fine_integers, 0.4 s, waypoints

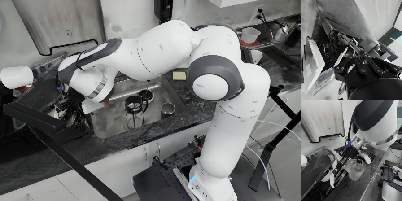R 479 461 222, 28 70 -66, -48 70 53, 18. Camera -167 375 863, 58 -32 -75, -48 -88 0
47855,46115,22241,-4988,24596,9475,1765

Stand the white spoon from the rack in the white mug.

48935,49215,20302,-4991,24562,9479,1684
